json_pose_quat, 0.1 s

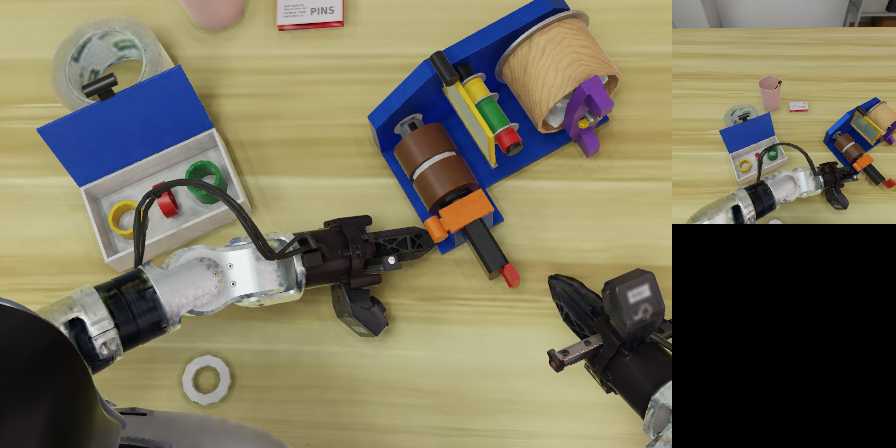R 203 -262 71, 74 55 -39, -45 83 33, 0. L 256 -149 22, 30 -82 -48, -16 -54 83, 0. Camera 1 -204 877, 30 15 -94, 6 -99 -14
{"right": {"position": [0.203, -0.262, 0.071], "rotation": [0.485, -0.117, 0.824, 0.267], "gripper": 0.000}, "left": {"position": [0.256, -0.149, 0.022], "rotation": [0.478, 0.861, 0.006, 0.173], "gripper": 0.000}}

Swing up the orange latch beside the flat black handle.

{"right": {"position": [0.203, -0.263, 0.071]}, "left": {"position": [0.258, -0.150, 0.037], "rotation": [0.482, 0.858, -0.002, 0.179]}}
